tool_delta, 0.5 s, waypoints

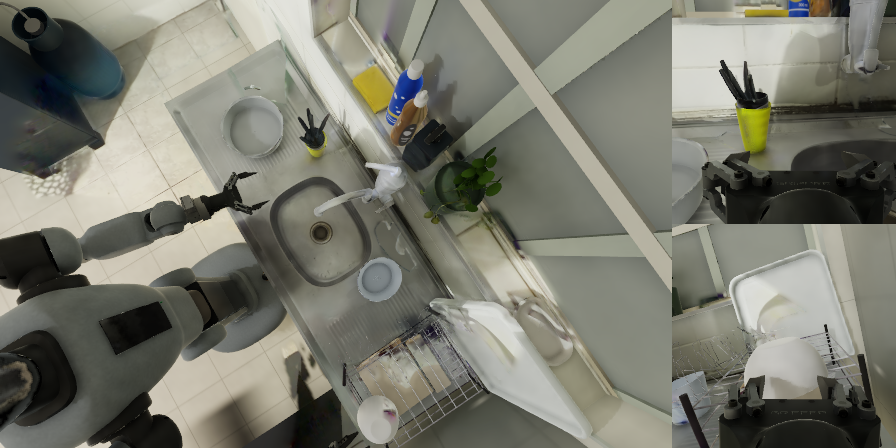R 79 884 -551, 79 5 61, 58 26 -77, 59. L -235 914 218, 88 25 40, 41 0 -91, 102. Camera 1042, 1 99 10, 100 -1 0

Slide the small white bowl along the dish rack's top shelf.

R499490501491485470501
